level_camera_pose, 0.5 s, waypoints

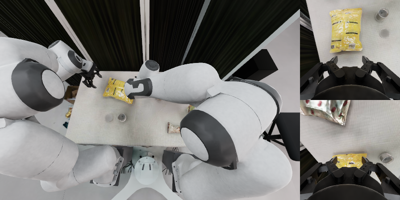R -80 756 376, -30 95 7, -24 -1 -97, 85. L -373 745 436, 29 95 -9, -27 -1 -96, 85. Camera 849, 1 93 37, 100 -1 0
R480689344470595507476499403085 L407686359529595491473499404085

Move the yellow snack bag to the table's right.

R480688344470595507476500403085 L408688362530595491474499403085
